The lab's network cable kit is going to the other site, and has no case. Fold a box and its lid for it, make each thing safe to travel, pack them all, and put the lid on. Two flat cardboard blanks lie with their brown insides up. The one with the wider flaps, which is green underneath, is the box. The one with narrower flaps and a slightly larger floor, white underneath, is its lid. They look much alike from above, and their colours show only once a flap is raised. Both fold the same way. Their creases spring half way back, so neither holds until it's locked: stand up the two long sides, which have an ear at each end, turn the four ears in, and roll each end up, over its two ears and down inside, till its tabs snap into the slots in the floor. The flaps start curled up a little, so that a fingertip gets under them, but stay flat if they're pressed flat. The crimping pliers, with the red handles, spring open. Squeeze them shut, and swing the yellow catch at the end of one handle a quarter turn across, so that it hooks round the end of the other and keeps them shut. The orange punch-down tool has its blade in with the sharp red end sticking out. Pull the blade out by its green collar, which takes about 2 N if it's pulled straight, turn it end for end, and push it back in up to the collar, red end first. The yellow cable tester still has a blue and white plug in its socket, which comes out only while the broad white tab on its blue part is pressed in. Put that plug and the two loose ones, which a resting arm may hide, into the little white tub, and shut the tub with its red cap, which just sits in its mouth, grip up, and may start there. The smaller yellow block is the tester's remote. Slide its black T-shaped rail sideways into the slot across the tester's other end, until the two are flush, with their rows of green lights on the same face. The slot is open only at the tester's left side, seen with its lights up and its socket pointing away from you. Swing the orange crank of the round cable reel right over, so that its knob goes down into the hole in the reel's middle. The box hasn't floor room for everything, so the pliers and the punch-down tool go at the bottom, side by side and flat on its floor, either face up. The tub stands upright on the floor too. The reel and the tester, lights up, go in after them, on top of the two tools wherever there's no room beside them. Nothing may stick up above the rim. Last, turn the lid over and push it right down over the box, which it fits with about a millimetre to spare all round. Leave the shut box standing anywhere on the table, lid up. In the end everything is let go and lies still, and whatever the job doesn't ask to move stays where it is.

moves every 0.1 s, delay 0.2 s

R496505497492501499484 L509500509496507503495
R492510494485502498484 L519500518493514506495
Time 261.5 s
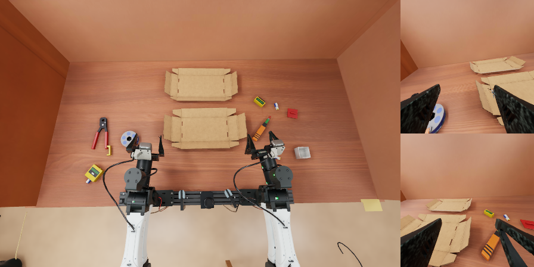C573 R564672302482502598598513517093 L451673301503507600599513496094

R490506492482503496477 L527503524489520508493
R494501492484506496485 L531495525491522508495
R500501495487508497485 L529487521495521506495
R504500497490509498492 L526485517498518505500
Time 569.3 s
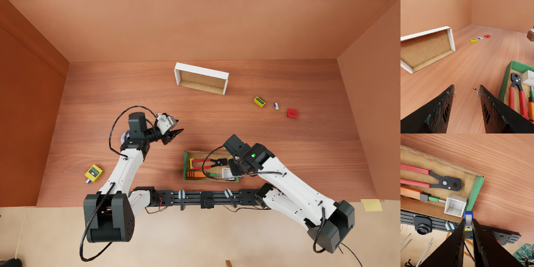C573 R544693269500600501597500523013 L483683315577544547552499415044

R482498497502516500490
R484498498502514500490
R487498499502512501490
R488498499502510501490
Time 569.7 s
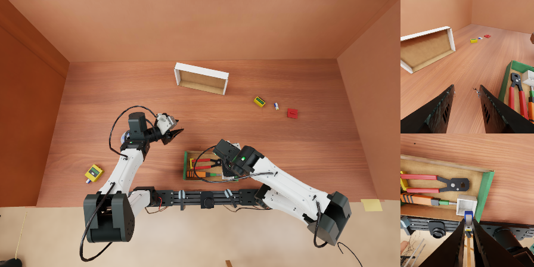C573 R537694267500600500600500507013 L483683315577544547552499415044

R489498499502508500490
R491498500502506500490
R496499500502504500490
R500500499501502500490
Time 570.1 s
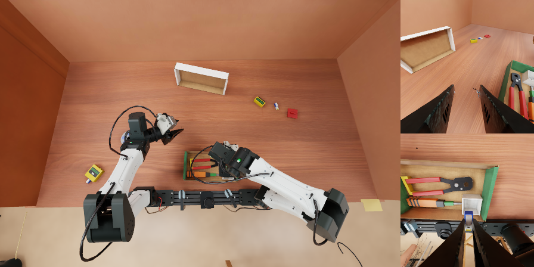C573 R534694266500600501600500499013 L483683315577544547552499415044

hold
hold
hold
hold
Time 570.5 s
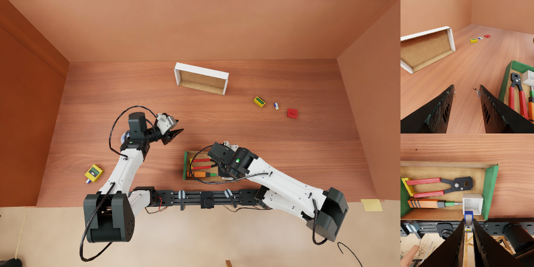C573 R534694266501600500600499497013 L483683315577544547552499415044

R502514496499501499490
R503525492497502499490
R507527489496502497490
R507526490495502497490
R505524493496501498490
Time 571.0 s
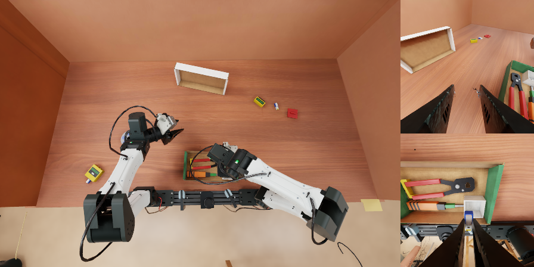C573 R534699265500600500600500495013 L483683315577544547552499415044

R506523493496501497490
R506516494497501497490
R506514496498501497490
R505514497
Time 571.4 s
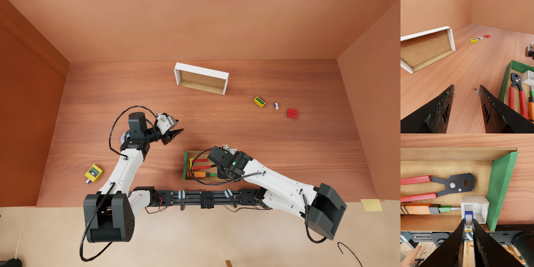C573 R534704264500600499600500494013 L483683315577544547552499415044

R506515496498500497490
R504508499499499498490
R501502503501499499490
R501500503
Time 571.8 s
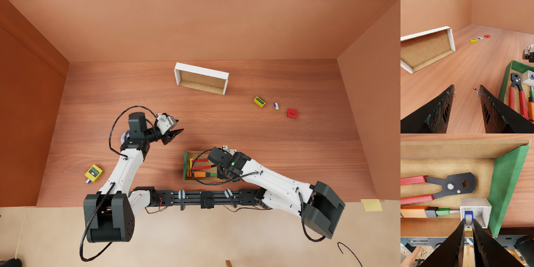C573 R534707264500600498600500494013 L483683315577544547552499415044

R501500503
R500500502
R500500502
R500500502
R500500502
R500500502
R501501502
R500500502
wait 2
R500500502
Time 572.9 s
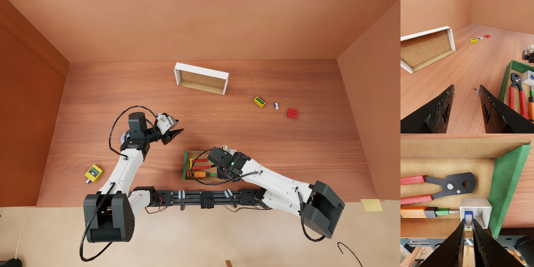C573 R534707264500600498600500494013 L483683315577544547552499415044

R500500502
R500500502500499500514
R500500502500499500508
R500500501500499500506
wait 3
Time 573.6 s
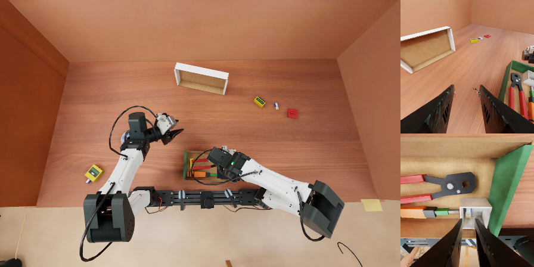C573 R534707264500600498600499496021 L483683315577544547552499415044

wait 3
R499486502501501501500
R499473503501501502500
R498462503502501503500
R497459504502501505500
R508469513503500503500
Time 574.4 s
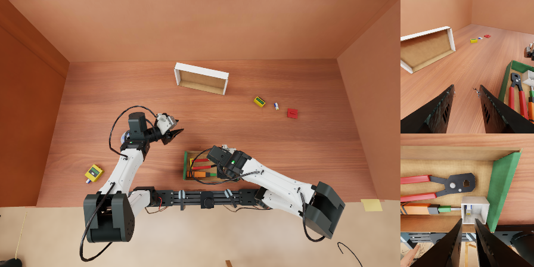C573 R534700265500600498600500496021 L483683315577544547552499415044

R519479523504499501500
R527485528505496499500
R521489521504495499500
R522495522504493498500
